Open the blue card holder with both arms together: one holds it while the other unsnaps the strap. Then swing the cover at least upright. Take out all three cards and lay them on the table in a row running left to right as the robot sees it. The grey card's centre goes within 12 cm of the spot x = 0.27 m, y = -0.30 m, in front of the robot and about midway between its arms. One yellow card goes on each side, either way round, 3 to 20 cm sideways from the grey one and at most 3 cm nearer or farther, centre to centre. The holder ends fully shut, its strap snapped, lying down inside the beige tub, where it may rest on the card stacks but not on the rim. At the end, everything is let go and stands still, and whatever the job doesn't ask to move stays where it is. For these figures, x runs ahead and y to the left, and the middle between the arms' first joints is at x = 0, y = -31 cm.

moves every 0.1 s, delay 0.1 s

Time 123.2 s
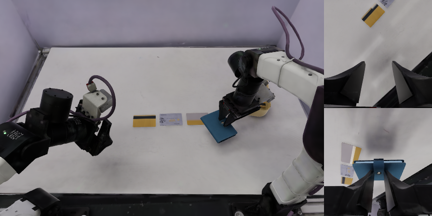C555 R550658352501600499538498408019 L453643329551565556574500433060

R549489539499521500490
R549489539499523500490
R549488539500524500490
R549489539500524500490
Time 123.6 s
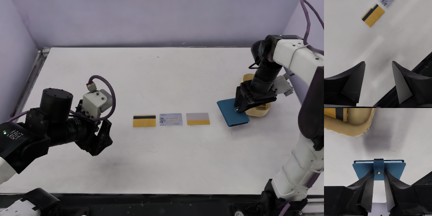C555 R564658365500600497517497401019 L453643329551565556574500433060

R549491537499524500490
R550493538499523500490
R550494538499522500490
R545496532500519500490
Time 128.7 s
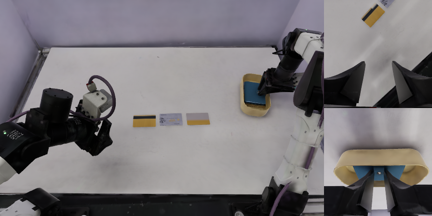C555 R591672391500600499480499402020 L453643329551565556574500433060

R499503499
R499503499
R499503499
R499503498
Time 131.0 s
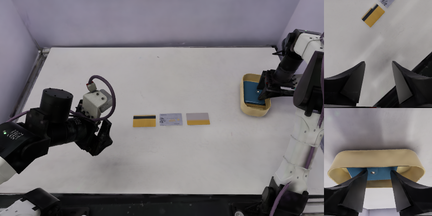C555 R590670388498600495482494402048 L453643329551565556574500433060

R497426482501501499500
R494429470503501499500
R491440456501501499506
R490442453503500499506
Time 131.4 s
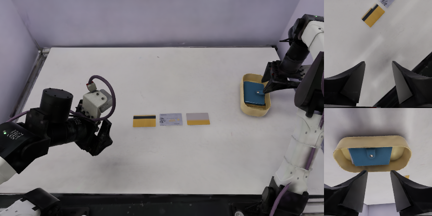C555 R589655384498600495482495402050 L453643329551565556574500433060

R493452463503501498511
R496465471503501499507
R499477483502501499505
R500484488
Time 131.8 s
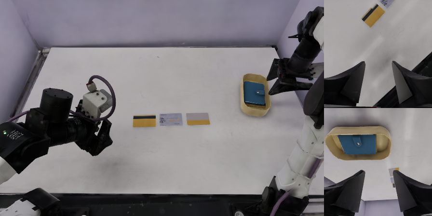C555 R587646375499600497482497402060 L453643329551565556574500433060

R500484492
R500483494
R500483494
R500482494
R500483494
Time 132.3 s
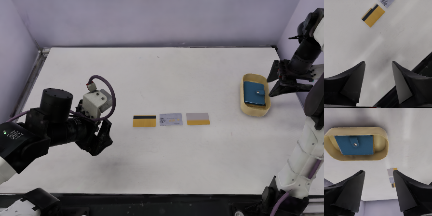C555 R587646375499600497482497402060 L453643329551565556574500433060

R501486495
R501492498
hold
R501501502
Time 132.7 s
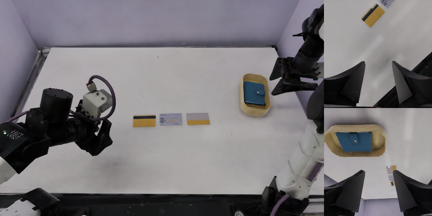C555 R587642373499600499482498402060 L453643329551565556574500433060

R501501503
R501501504
R501501504
R501501504
R501502502
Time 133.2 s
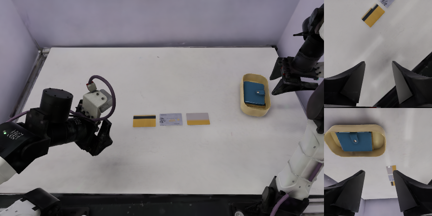C555 R587642373500600499482499402060 L453643329551565556574500433060

R500503502
R500504501
R500504501
R500504501
R500503501
R500502501
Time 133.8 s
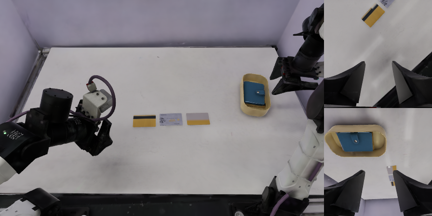C555 R587642373500600499482499402060 L453643329551565556574500433060

hold
hold
hold
hold
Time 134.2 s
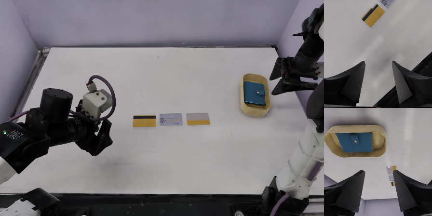C555 R587642373500600499482498402060 L453643329551565556574500433060

hold
hold
hold
hold
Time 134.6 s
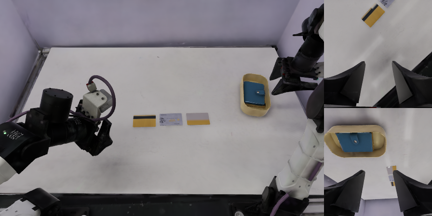C555 R587642373500600499482498402060 L453643329551565556574500433060

done
